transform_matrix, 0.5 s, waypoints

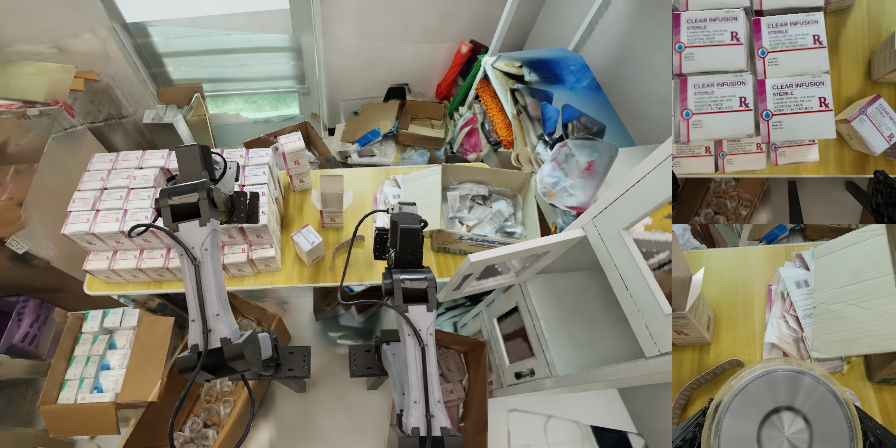R 247 -167 247, 77 -7 -64, -10 -100 0, 57. L 278 197 322, 50 1 -87, -1 -100 -2, 94. Camera -135 -36 960, 50 1 -87, -2 -100 -2
right matrix: 0.635 -0.098 0.767 0.247 -0.065 -0.995 -0.073 -0.167 0.770 -0.003 -0.638 0.247; gripper: 0.057
left matrix: 0.868 -0.011 0.496 0.278 -0.020 -1.000 0.012 0.197 0.496 -0.020 -0.868 0.322; gripper: 0.094

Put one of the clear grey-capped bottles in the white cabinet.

right matrix: 0.512 -0.555 0.656 0.191 -0.343 -0.832 -0.436 -0.281 0.788 -0.002 -0.616 0.372; gripper: 0.051
